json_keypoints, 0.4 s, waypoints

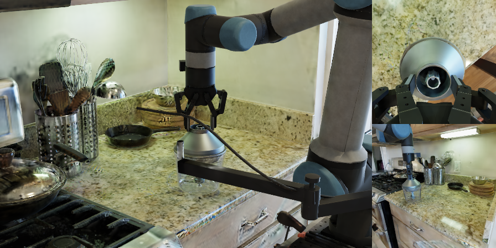R 426 77 176, -1 0 -100, -66 -75 1, 53. Camera -476 1146 620, 63 -71 -30, -75 -66 0
{"arm": {"points": [426.4, 77.5, 296.5, 449.9, 104.6, 176.3, 401.4, 49.6, 176.7]}}

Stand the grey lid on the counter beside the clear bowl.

{"arm": {"points": [426.5, 77.4, 315.9, 437.1, 89.4, 195.8, 415.2, 64.5, 196.0]}}
